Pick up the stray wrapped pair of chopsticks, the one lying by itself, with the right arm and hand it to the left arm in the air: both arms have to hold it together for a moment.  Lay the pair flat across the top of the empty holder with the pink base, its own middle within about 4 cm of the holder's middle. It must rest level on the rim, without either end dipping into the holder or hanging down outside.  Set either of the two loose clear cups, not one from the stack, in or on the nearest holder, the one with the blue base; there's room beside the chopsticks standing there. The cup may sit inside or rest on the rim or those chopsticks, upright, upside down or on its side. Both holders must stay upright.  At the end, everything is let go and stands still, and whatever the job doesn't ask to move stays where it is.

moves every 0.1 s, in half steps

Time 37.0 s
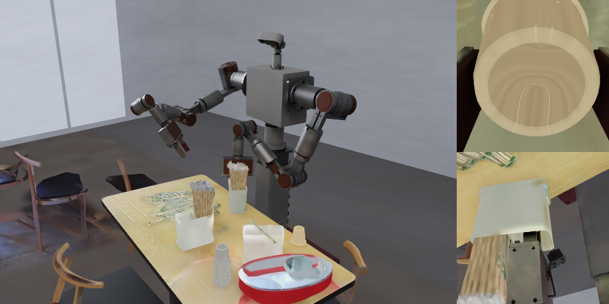C520 R450672706555584495512499599082e448645770 L512717699498600498600502507042e568688662

L500502500
L500504500e510508518
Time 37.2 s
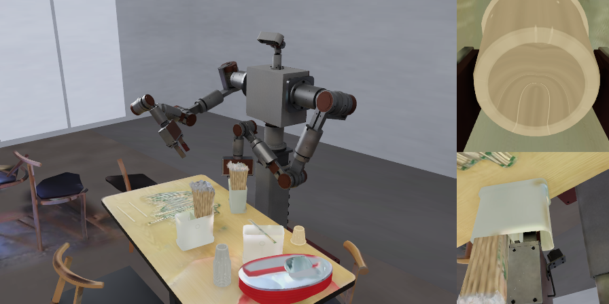C520 R450672706555584495512499599082e448645770 L512718698498600498600502506042e568688663

L500506500e513508521
L500500500
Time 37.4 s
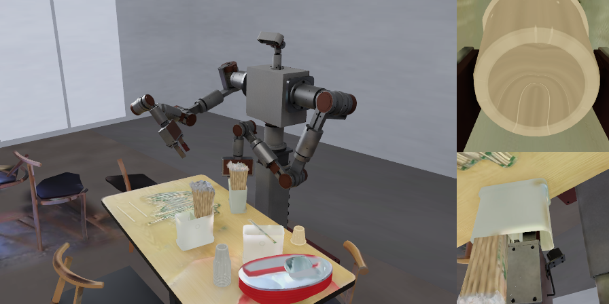C520 R450672706555584495512499599082e448645770 L512718698498600498600502507042e569689665

L500500500
hold
